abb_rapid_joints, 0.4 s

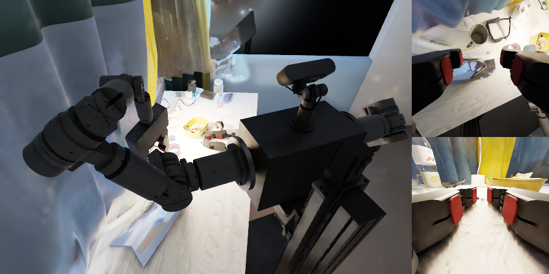R joints 128 -92 12 25 10 46 -149, 582 104 20, 45 89 -5, 89 -45 -1, 36. L joints 91 -58 -90 -111 37 -54 125, 324 421 221, 31 -2 -95, 60 -78 21, 106. Camera -431 449 981, 71 -25 -66, -33 -94 0
T_ROB_R: MoveAbsJ [128.1,-92.0,11.9,24.6,10.2,45.6,-149.4], vmax, fine, tool0;
T_ROB_R: g_MoveTo 36.3;
T_ROB_L: MoveAbsJ [91.0,-58.2,-90.2,-111.1,37.0,-53.9,125.1], vmax, fine, tool0;
T_ROB_L: g_MoveTo 106.0;

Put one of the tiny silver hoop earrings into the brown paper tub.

T_ROB_R: MoveAbsJ [128.0,-93.2,14.5,22.7,7.1,46.2,-148.7], vmax, fine, tool0;
T_ROB_R: g_MoveTo 57.2;
